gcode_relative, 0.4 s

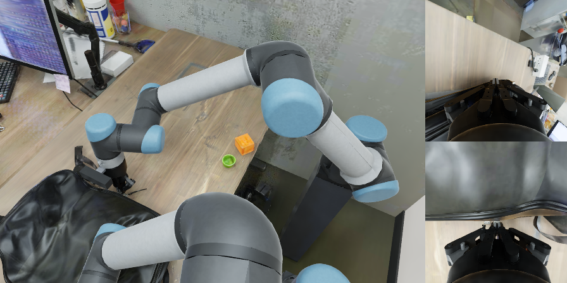R 628 195 61, -1 10 -99, 100 -1 -1, 1. L 616 568 94, 49 9 -87, 85 14 50, 1. Camera 162 474 923, 27 -54 -80, -89 -45 1

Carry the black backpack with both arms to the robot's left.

T1 G91 G1 X-0.3 Y-0.1 Z-13.6 A0.0 B0.0 C0.0 S0.3
T2 G91 G1 X-0.3 Y-0.1 Z-16.0 A0.0 B0.0 C0.0 S0.0
